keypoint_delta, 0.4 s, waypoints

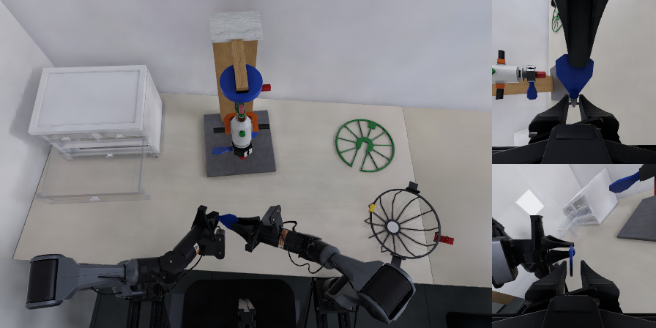R -8 908 172, -91 25 33, 41 62 67, 23. L -78 914 191, 40 61 68, -4 75 -66, 18. Camera 1088, 2 93 37, 100 -2 0

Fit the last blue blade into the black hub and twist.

R485500505498495497502500503 L500497500502483514500510491
